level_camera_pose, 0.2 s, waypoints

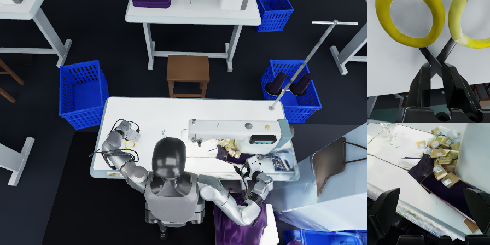R 321 1036 318, -39 59 71, 90 7 44, 82. L -332 1107 496, -30 95 9, -32 -1 -95, 14. Camera 1148, 2 88 47, 100 -2 0
R580759330461559571590507544082 L417777374470595509468499405014

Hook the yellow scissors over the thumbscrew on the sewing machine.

L417776374470595509469499405000
